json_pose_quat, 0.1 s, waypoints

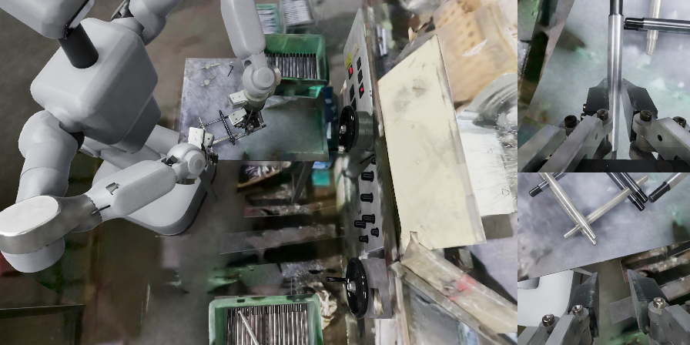R 318 -16 111, -11 43 -89, 97 23 0, 28. L 398 130 86, -12 -13 -99, -74 68 0, 12. Camera 639 -365 1113, -13 33 -94, 93 37 0
{"right": {"position": [0.318, -0.016, 0.111], "rotation": [0.181, -0.603, -0.764, -0.141], "gripper": 0.028}, "left": {"position": [0.398, 0.130, 0.086], "rotation": [0.078, 0.400, -0.912, 0.035], "gripper": 0.012}}

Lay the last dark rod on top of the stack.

{"right": {"position": [0.382, -0.098, 0.131], "rotation": [0.122, -0.783, -0.583, -0.178]}, "left": {"position": [0.300, 0.135, 0.116], "rotation": [0.081, 0.416, -0.905, 0.036], "gripper": 0.000}}
